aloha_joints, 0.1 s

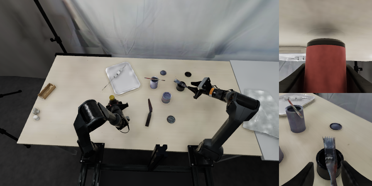R joints -26 119 -57 -94 -62 33, 421 -290 101, 57 70 -43, 80 -60 7, 35. L joints -56 104 -27 91 55 21, 289 216 57, 77 31 -56, -38 93 0, 49. Camera -148 30 931, 52 2 -86, 4 -100 0
[-0.971, 1.815, -0.471, 1.591, 0.965, 0.371, 0.49, -0.447, 2.084, -0.988, -1.649, -1.085, 0.581, 0.36]

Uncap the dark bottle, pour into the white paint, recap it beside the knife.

[-0.998, 1.735, -0.502, 1.506, 0.985, 0.508, 0.05, -0.299, 1.906, -0.799, -1.459, -0.907, 0.611, 0.36]
